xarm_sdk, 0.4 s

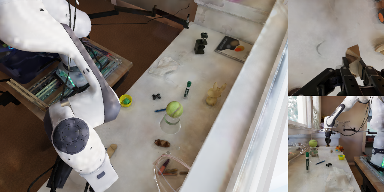R 466 -317 66, 0 0 -100, -50 87 0, 21. Camera 665 -355 745, -33 47 -82, 82 57 0
arm.set_servo_cartesian([466.4, -317.2, 66.2, -180.0, 0.0, -150.0])
arm.set_gripper_position(200)

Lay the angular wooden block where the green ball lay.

arm.set_servo_cartesian([474.3, -329.3, 32.8, -179.8, -0.3, -149.4])
arm.set_gripper_position(0)
